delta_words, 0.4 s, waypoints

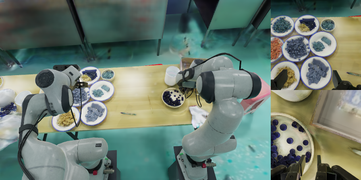R 362 1099 687, -1 100 0, 97 1 23, 27. L -356 762 530, -4 87 50, 100 2 4, 87. Camera 1171, -2 84 55, 100 3 0

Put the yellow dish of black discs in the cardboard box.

R left 4 down 9 away 10 tipnear 1 ccw 1 close 1
